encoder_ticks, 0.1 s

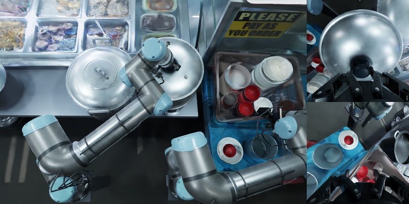R joints 15 -90 95 -83 -74 -36, 314 -666 253, 22 26 -94, 61 72 34, 84. L joints 35 -68 58 -104 -84 -13, 560 -216 392, 32 -27 -91, 64 77 0, 58. Camera 81 -122 1308, 30 -1 -95, -2 -100 1
2219,1022,3130,1101,1211,1635,84,2447,1277,2703,869,1093,1896,58

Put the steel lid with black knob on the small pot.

2219,1022,3130,1101,1211,1635,85,2431,1306,2823,719,1098,1880,18
